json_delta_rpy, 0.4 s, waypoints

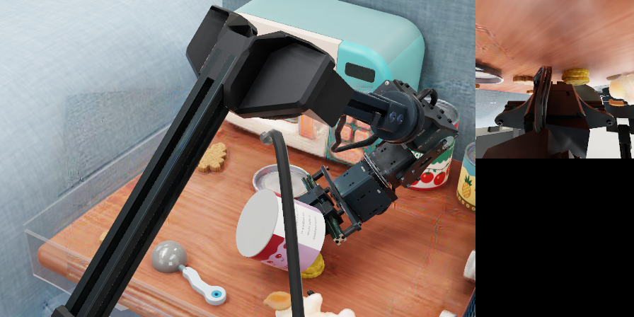R 321 16 26, -62 52 -59, -65 -76 1, 6. Camera -163 -275 495, 66 49 -57, 60 -80 0

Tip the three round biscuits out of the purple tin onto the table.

{"arm": {"position": {"x": -2.0, "y": -0.5, "z": 1.6}, "rotation": {"roll": 10.0, "pitch": 10.7, "yaw": 0.4}, "grip": 0.00}}
